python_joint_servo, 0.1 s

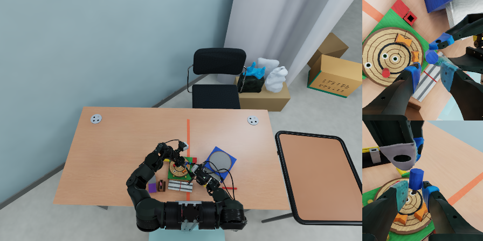R joints 2 18 -32 76 -1 17 16, 303 1 138, 66 72 -20, 75 -65 15, 15. L joints -47 -26 52 73 -71 -18 75, 313 28 164, -4 -51 -86, -76 -55 36, 22. Camera -84 30 1320, 51 1 -86, 1 -100 0
right.servo_j([0.040, 0.311, -0.551, 1.322, -0.012, 0.305, 0.286])
right.gripper.move(0.015)
left.servo_j([-0.813, -0.451, 0.902, 1.278, -1.232, -0.321, 1.308])
left.gripper.move(0.022)

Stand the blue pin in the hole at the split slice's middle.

right.servo_j([0.037, 0.314, -0.551, 1.328, -0.011, 0.309, 0.279])
right.gripper.move(0.000)
left.servo_j([-0.805, -0.463, 0.895, 1.295, -1.226, -0.323, 1.287])
